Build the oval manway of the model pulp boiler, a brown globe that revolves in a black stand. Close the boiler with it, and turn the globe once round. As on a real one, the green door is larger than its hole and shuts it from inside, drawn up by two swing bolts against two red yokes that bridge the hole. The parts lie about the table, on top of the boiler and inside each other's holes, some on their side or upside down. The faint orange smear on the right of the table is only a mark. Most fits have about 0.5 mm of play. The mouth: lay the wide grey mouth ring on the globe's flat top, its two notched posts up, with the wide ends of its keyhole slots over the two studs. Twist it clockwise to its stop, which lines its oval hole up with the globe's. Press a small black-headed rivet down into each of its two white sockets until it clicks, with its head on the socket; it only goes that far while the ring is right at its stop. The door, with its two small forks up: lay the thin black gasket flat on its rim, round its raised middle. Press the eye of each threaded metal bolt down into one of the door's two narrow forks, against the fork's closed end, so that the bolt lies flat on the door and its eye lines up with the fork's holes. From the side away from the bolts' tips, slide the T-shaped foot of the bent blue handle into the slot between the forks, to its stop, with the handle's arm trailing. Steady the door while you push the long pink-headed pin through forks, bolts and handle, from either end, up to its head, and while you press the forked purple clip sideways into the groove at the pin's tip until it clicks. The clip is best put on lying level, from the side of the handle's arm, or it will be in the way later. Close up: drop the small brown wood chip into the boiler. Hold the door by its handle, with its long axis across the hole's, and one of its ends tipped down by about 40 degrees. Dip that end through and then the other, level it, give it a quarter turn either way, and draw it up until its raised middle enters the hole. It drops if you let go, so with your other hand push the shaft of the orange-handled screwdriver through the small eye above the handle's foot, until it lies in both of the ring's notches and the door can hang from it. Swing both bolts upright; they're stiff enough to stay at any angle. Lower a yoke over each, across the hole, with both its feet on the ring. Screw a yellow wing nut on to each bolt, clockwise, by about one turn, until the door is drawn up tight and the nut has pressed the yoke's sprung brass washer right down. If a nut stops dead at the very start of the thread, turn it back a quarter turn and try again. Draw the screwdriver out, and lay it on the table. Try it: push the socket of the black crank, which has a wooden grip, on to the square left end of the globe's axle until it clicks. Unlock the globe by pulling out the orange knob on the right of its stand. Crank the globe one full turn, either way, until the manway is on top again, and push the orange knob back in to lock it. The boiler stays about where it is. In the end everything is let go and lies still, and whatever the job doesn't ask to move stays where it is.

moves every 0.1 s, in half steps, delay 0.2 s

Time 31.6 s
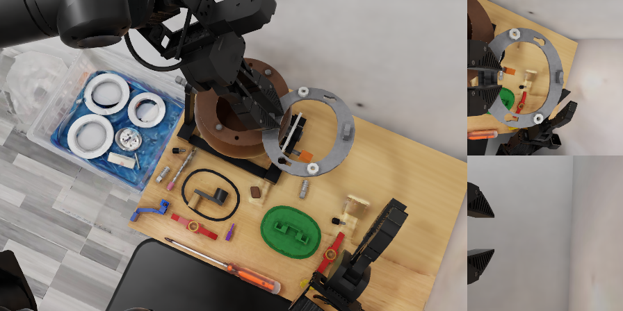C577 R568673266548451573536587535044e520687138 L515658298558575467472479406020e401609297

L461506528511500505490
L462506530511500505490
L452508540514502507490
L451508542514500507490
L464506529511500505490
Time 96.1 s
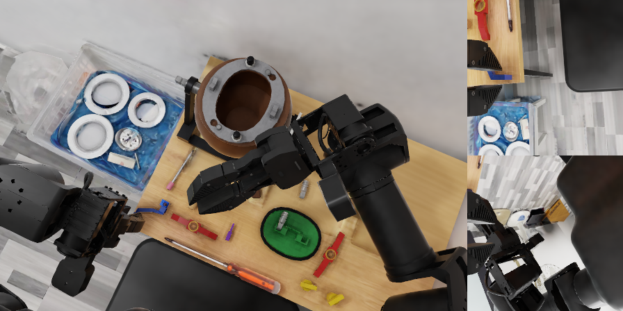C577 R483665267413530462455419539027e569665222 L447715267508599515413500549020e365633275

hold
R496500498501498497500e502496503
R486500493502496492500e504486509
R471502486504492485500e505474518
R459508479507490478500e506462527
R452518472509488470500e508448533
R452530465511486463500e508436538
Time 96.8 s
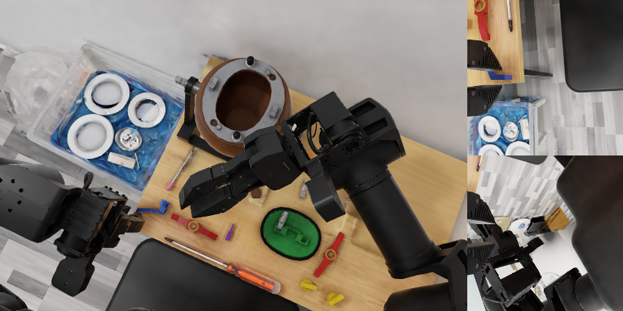C577 R479666265417538459448423536027e570661225 L447715267508599515413500549020e365633275

R457544461515486458500e507422539
R468562464519488453500e507412539
R488578467521490449500e505402535
R511592473525492447500e505394528
R539602486529496447500e503388522
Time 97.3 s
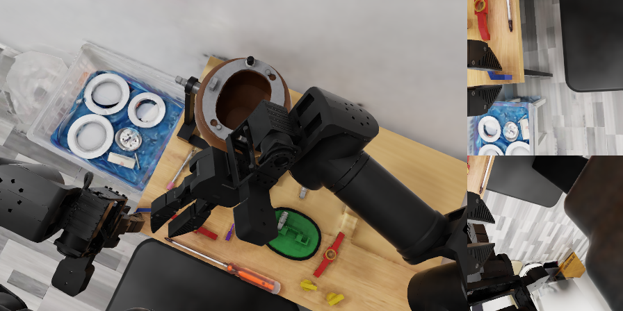C577 R469678258439568459421443521027e572644233 L447715267508599515413500549020e365633275

R567604499532498447500e501382512
R593598512533498449500e498380504
R615584524535498452500e496380493
R632570534536500457500e496382483
R642550539536500461500e494388473
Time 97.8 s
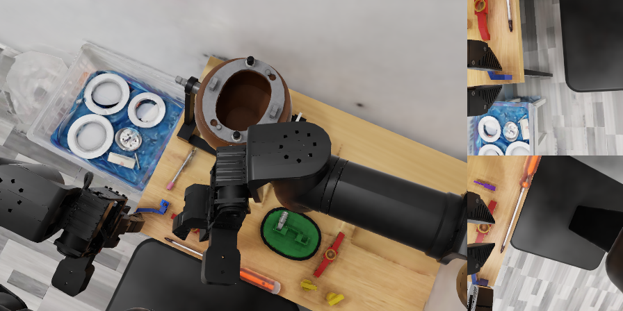C577 R483703258477596481403479509027e572616237 L447715267508599515413500549020e365633275

R645530540534500465500e492394467
R641510538531500472500e490402461
R632496534529500475500e489412459
R618486529524502479500e489424459
R598480521520500484500e487438463
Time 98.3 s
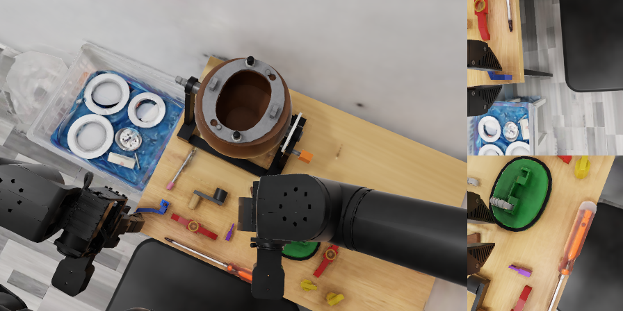C577 R516712268506599512400505507027e570591230 L447715267508599515413500549020e365633275

R579480517515500487500e489450466
R556484508510500491500e490464475
R532488505507500496500e494478484
R513494501e499490491
R504498502
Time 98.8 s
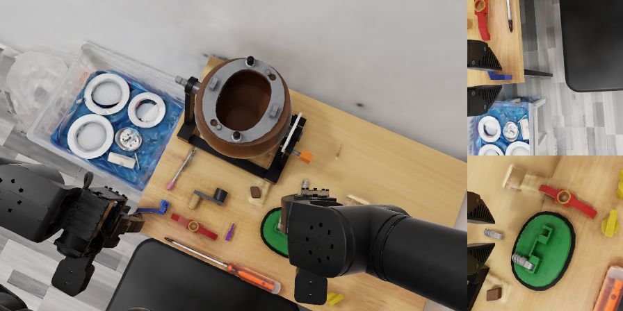C577 R536708272517595526402515509027e568578222 L447715267508599515413500549020e365633275

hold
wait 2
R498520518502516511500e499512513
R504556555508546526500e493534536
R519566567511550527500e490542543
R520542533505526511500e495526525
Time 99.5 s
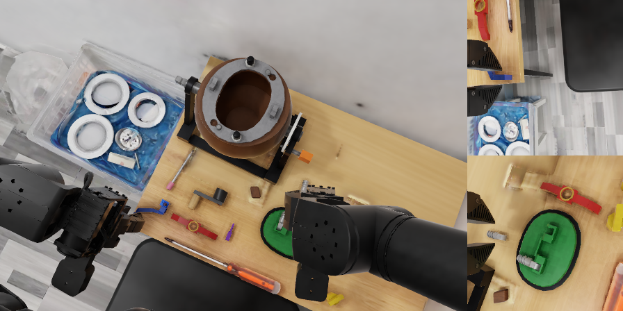C577 R536710276513595528402508519027e568578223 L447715267508599515413500549020e365633275

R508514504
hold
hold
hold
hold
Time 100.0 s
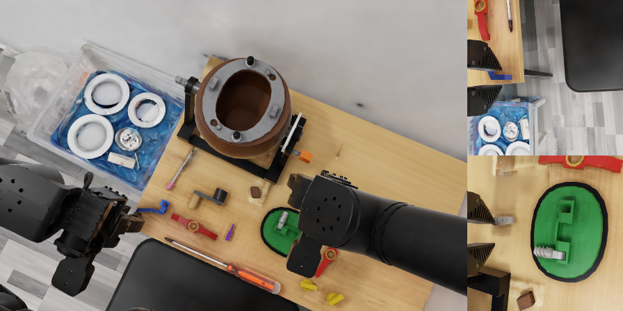C577 R539717282510595529406499535027e567582227 L447715267508599515413500549020e365633275

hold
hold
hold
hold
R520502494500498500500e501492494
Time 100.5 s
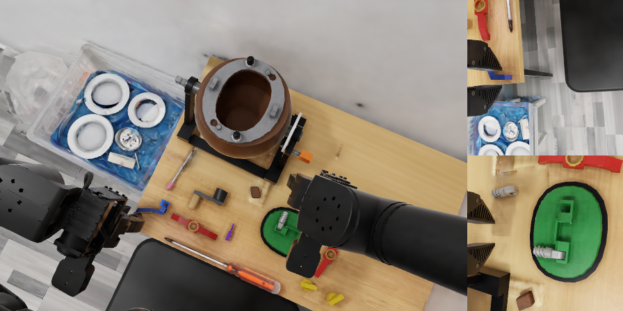C577 R539717282510595529406500535027e567582227 L447715267508599515413500549020e365633275

R560502479500494500500e499478481
R594500464499492498500e502464470
R584496463e501470473
R544496480e502484484
R513496494
hold
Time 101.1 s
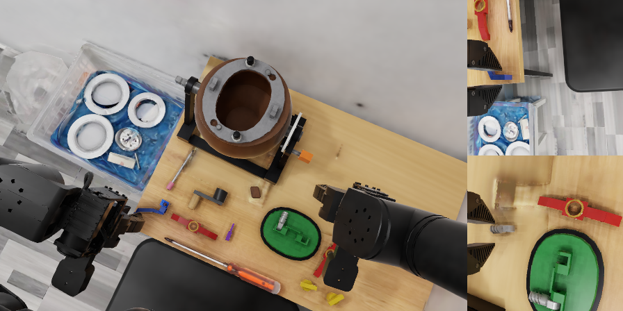C577 R552717277509595529405500531027e567578223 L447715267508599515413500549020e365633275

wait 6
R499514503e504510507
R501536509e509530520
R501544509e510538525
R501526504e504522514
R499508503
